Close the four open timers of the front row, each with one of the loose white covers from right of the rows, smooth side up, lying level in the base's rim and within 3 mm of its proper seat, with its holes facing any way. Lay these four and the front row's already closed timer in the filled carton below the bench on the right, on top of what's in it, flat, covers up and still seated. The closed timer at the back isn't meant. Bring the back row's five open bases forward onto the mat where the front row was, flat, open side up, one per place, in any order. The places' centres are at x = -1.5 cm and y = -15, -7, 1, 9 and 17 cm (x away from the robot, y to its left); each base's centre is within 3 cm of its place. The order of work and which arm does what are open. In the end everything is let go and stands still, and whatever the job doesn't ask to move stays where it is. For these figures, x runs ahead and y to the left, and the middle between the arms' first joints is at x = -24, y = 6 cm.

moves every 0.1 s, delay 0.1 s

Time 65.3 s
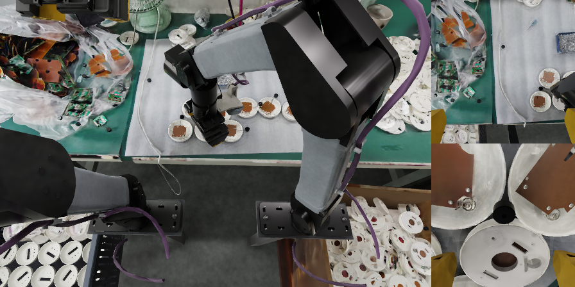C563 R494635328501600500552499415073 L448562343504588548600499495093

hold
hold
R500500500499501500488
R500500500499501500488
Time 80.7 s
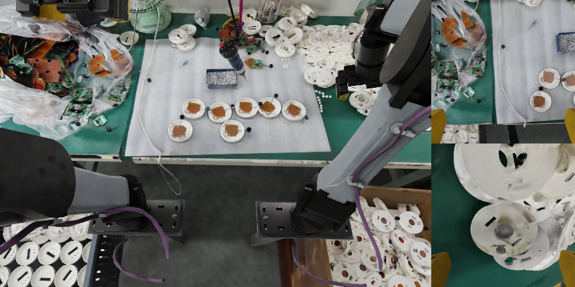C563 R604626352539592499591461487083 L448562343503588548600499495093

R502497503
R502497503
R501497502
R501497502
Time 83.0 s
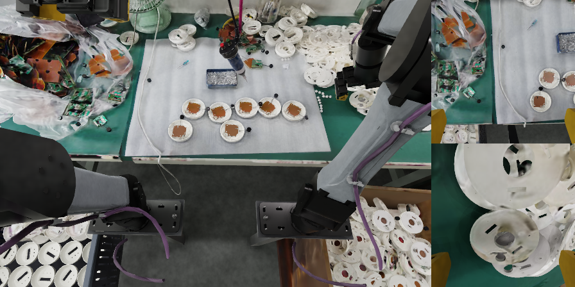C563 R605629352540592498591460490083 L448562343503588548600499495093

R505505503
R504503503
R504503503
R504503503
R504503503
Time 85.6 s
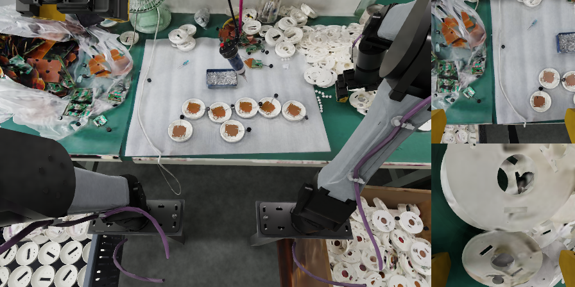C563 R607633353539592498591461489083 L448562343503588548600499495093

R500501498
hold
hold
R500500499500499500473
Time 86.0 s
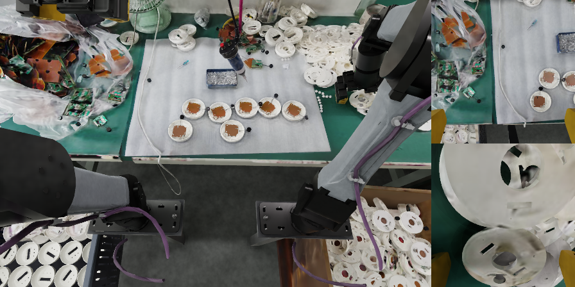C563 R607633353539592498591461489083 L448562343503588548600499495093

R500500499500499500473
R500500500500499500485
hold
hold
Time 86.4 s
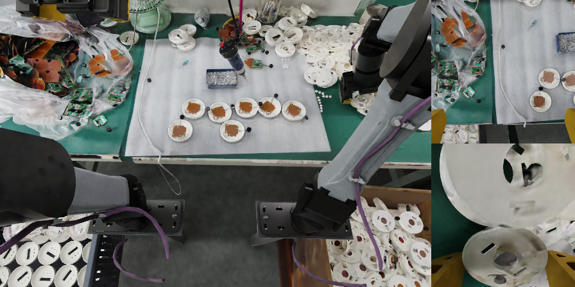C563 R607633353539592498591461490059 L448562343503588548600499495093

hold
R496490500500500500487
R492480500500500500487
R476468497501501501488
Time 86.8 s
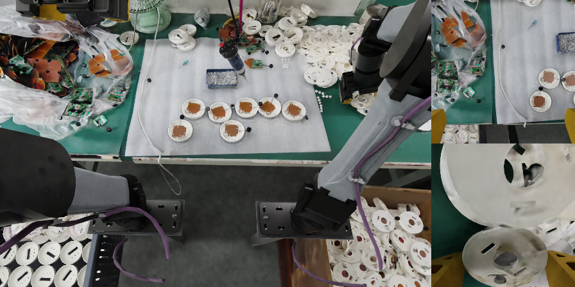C563 R607633353539592498591461490059 L448562343503588548600499495093

R461456494501501502490
R450459491502501503490
R447469488502502505490
R449484480500504507490
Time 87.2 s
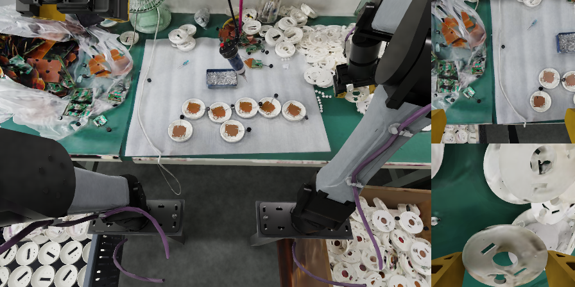C563 R596624353538593502592462492059 L448562343503588548600499495093

R463494479498504506490
R463494480498504506490
R460491482500504506490
R453490482500504506490
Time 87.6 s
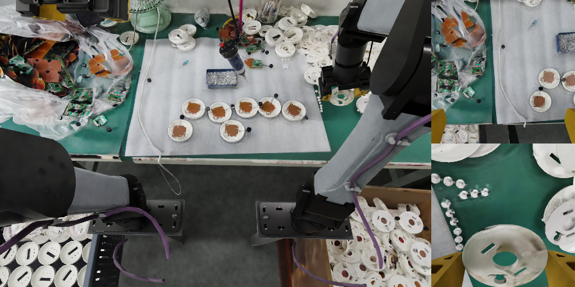C563 R585625349532595499594468491059 L448562343503588548600499495093

R463489484500503505490
R463490484500504505490
R462491481500505506490
R455492478499505507490
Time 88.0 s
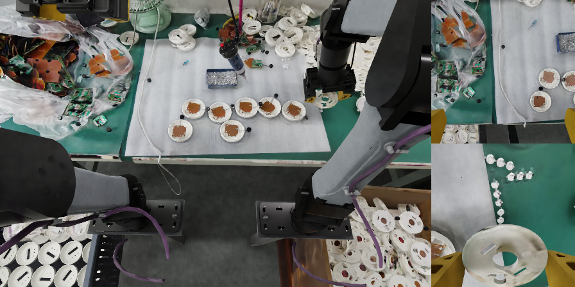C563 R573625346527596499596473490059 L448562343503588548600499495093

R463491482499504505490
R464491481499504505490
R462492479499505506490
R455492476499504506490
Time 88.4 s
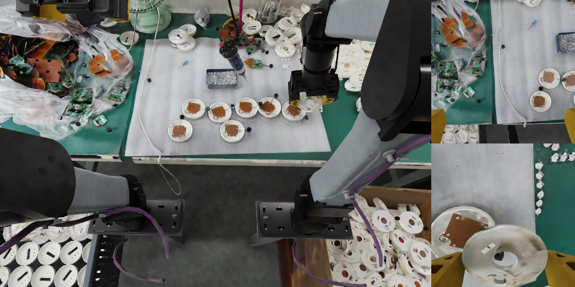C563 R562625343522597500597478490059 L448562343503588548600499495093

R464491481499504505490
R466491481499504505490
R464492479499505506490
R458493476498505506490
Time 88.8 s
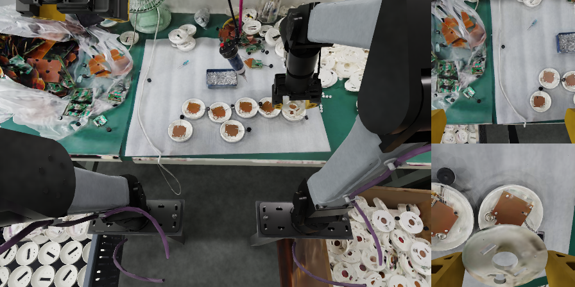C563 R550625340517598500598483489059 L448562343503588548600499495093

R466492479498504505490
R468492480498505505490
R466493478498505505490
R460492476498505506490
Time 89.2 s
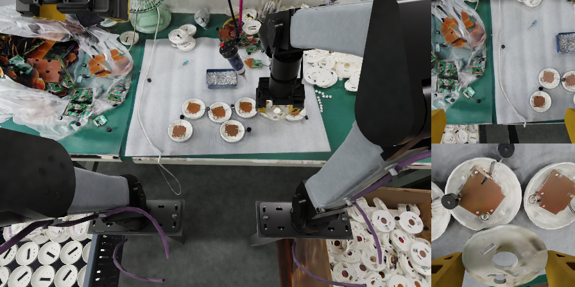C563 R539626337513599501599488489059 L448562343503588548600499495093

R454492475498504507490
R457492476498505507490
R461493477498506506490
R472493481498506504490
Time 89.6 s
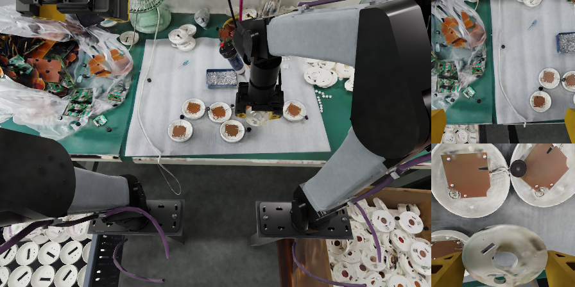C563 R524626332506600500599494490058 L448562343503588548600499495093

R477495484499505504490
R480497487499505503490
R481498489499504503490
R482498492500503503490
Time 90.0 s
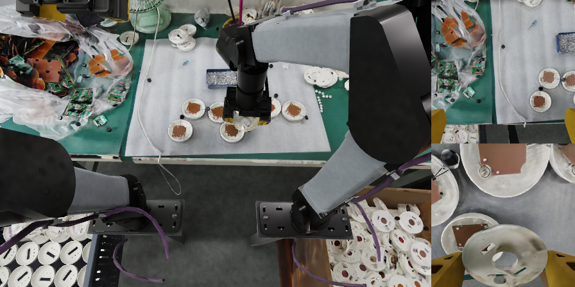C563 R518626329503600499599497488058 L448562343503588548600499495093

R484499494500503502490
R487500494500503502490
R490502495
R492505497
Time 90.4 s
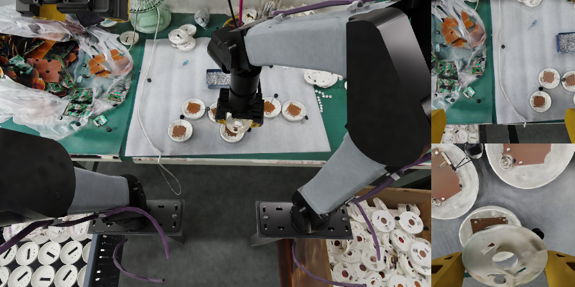C563 R514626328500600500599500487058 L448562343503588548600499495093

R494507497
R494508497
R495506496
R496503496
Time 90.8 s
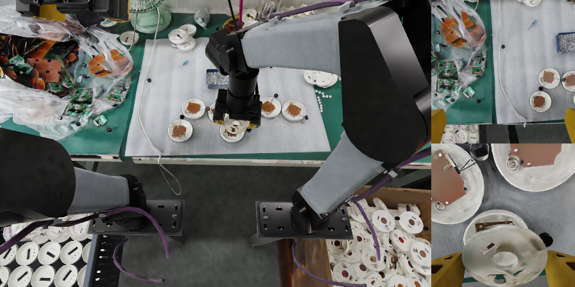C563 R513628329500600500599500486058 L448562343503588548600499495093

R497501495
R497501494
R498501494
R498501495
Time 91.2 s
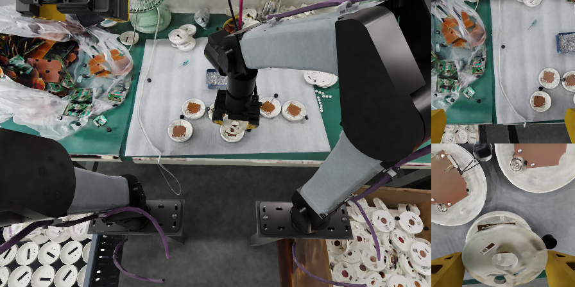C563 R512628329500600501599500486058 L448562343503588548600499495093

R500501496
R501500497
R501500498
R501500498
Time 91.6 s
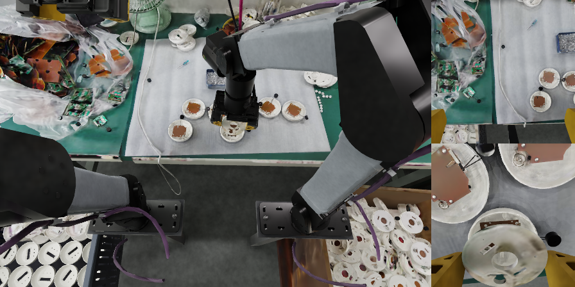C563 R512628328500600500599500485058 L448562343503588548600499495093

R501500498
R501500498
R501499498
R501499498
R501500498
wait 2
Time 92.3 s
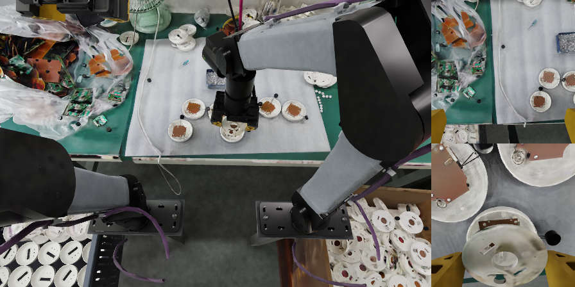C563 R512629328500600500599500485058 L448562343503588548600499495093

hold
R500503500
R500506500
R500509500
R499511500
R497511502
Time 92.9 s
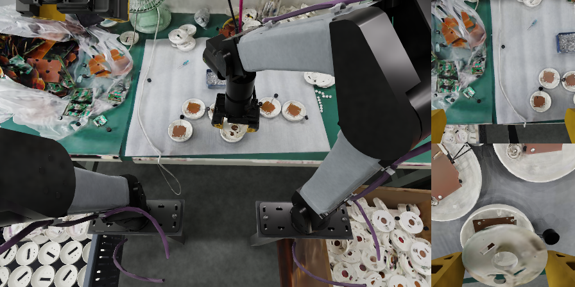C563 R513631326502600497599497485058 L448562343503588548600499495093

R495509505
R494506507503500502490
R494503508503500502490
R495502508503500502490
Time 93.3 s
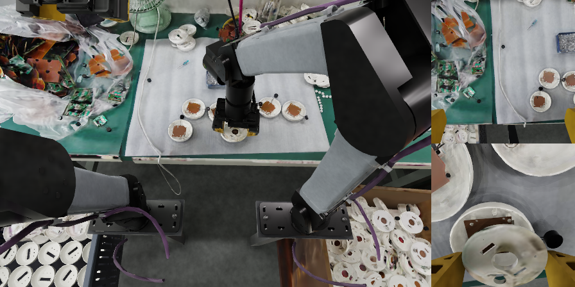C563 R513633325503600496599497485058 L448562343503588548600499495093

R495501509504501502490
R494500509504501502490
R495500508503500502490
R496500505
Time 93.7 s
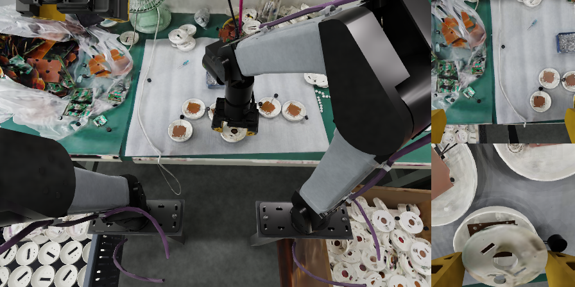C563 R513633326502600497599498485058 L448562343503588548600499495093

R498500504
R499499503
R499499501
hold
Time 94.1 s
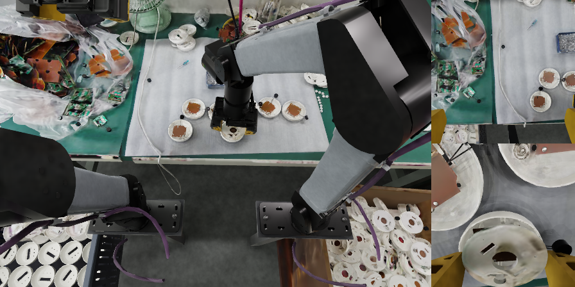C563 R512633327501600498599499485058 L448562343503588548600499495093

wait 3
R500499501501500500535
R500499501501500500535
R500499501501500500524
hold
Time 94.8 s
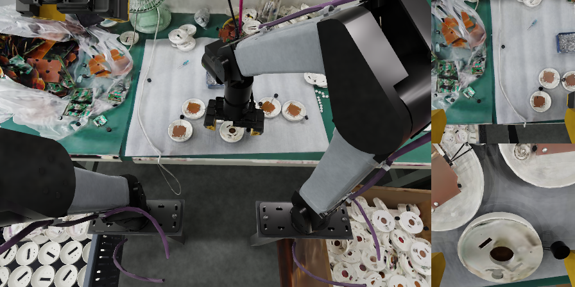C563 R512633327501600498599499485092 L448562343503588548600499495093

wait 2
R499502501
R499505501
R499508502
R500508501
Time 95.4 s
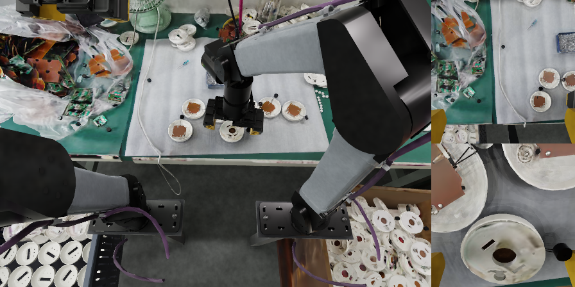C563 R511633328500600500599500485092 L448562343503588548600499495093

R501508500
R502506498
R502505497
R502505497
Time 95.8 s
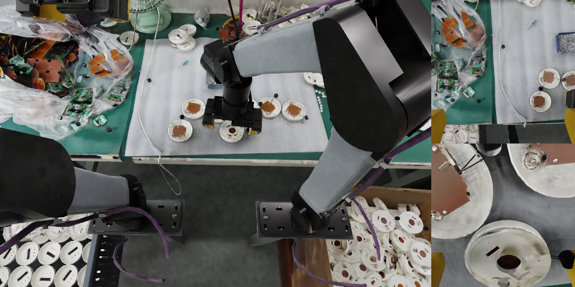C563 R511634329500600500599500485092 L448562343503588548600499495093

R503505497
R503505497
R503504497
R502503497
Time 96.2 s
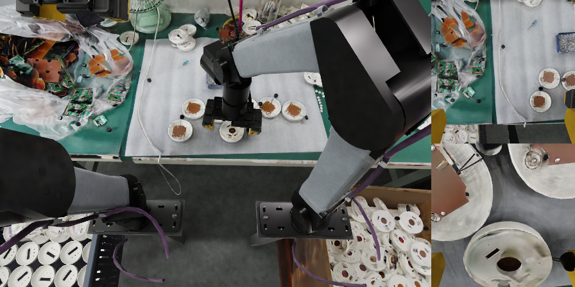C563 R511635328500600500599500485092 L448562343503588548600499495093

R502502498
hold
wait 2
R500500499500509500500
R500500499500518500500
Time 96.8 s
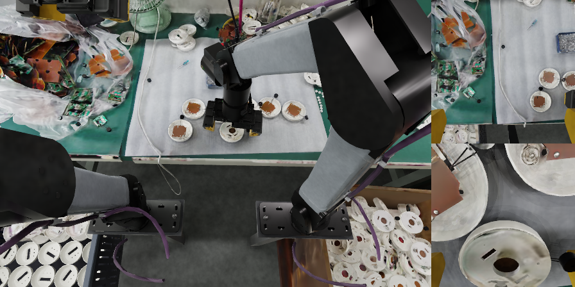C563 R511635328501600499599499484092 L448562343503588548600499495093

R499499498500525500500
R499499498500528500500
R499499499500521500469
R500499499500514500469
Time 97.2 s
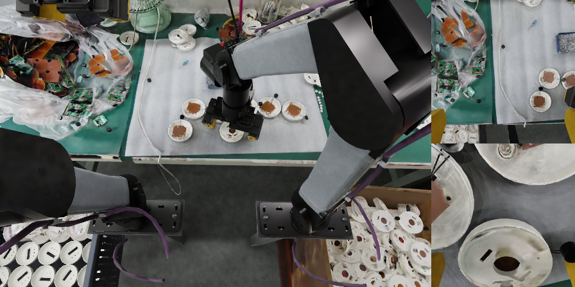C563 R511635327501600499593499462079 L448562343503588548600499495093

R500499500500508500482
R500499500500504500500
hold
hold
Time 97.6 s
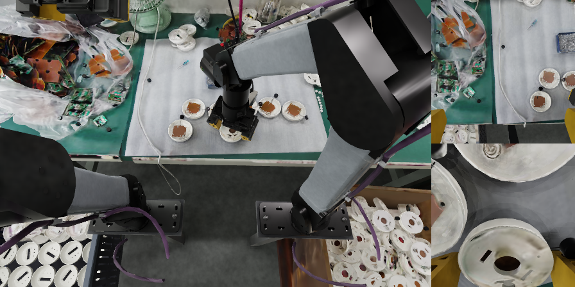C563 R511635327501600499590499457065 L448562343503588548600499495093

R500488500500501500486
R500477500
R514465498500503500490
R527453497501505501490
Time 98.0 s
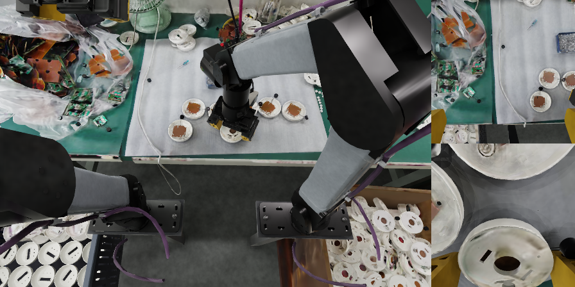C563 R512634327502600497590497456065 L448562343503588548600499495093

R539458495502507501490
R546470494501508501490
R549486489499507499490
R536495485496503498490
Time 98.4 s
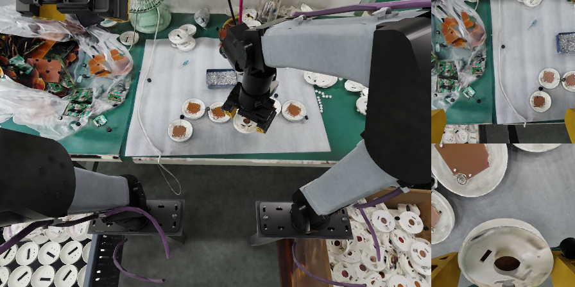C563 R524625327499600502584502445065 L448562343503588548600499495093

R535495486497502499490
R537493489499503500490
R540493489500504500490
R542492489500504500490
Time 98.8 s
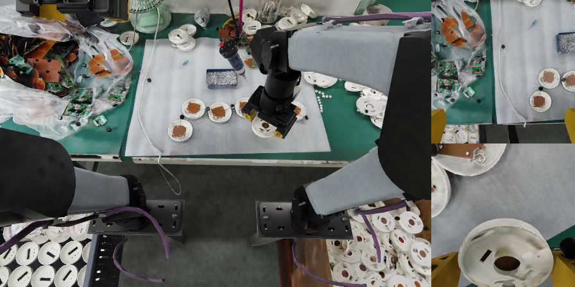C563 R536625325500600500578500438065 L448562343503588548600499495093

R542493488499503500490
R535494489499502500490
R535494488499502500490
R537494487499502500490
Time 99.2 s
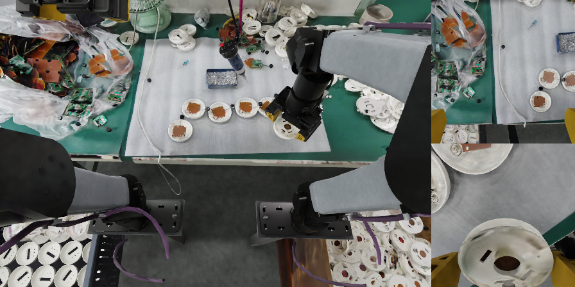C563 R547625324500600500573500432065 L448562343503588548600499495093

R531494488
R532494486499502500490
R534495485499501500490
R528495486
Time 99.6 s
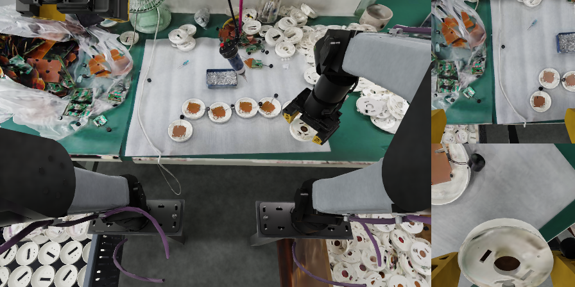C563 R559625322500600500567500426065 L448562343503588548600499495093

R530494483499502500490
R531494481500502500490
R526494482
R527494480500502500490
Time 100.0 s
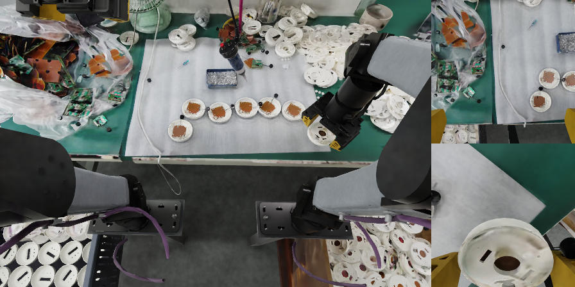C563 R570625318500600500560500420065 L448562343503588548600499495093

R528495478499501500490
R523495480
R523495477492500499490
R523495474484498498490
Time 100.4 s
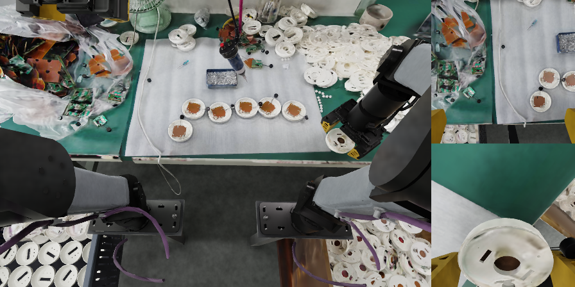C563 R577625313500600499556499417065 L448562343503588548600499495093

R529494468477499496490
R534492466474500494490
R533489463473500493490
R532489459471500494490
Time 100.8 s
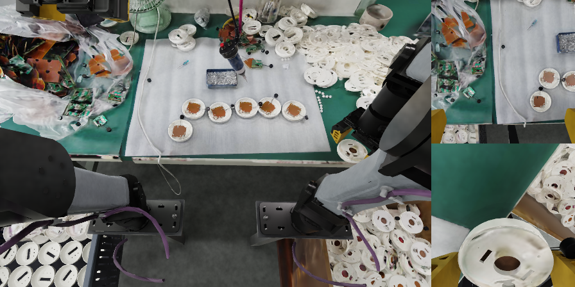C563 R585626306502597478553480418065 L448562343503588548600499495093

R530488455470501494490
R528487453469501494490
R526487452469501494490
R526488453469501494490
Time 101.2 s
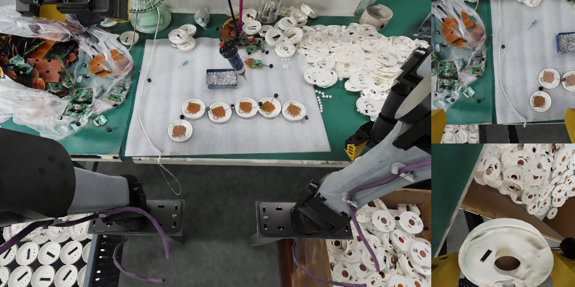C563 R593627294505588452549456425065 L448562343503588548600499495093

R525491457473502499490
R523493462478503503490
R520495469486505511490
R516497474491504518490
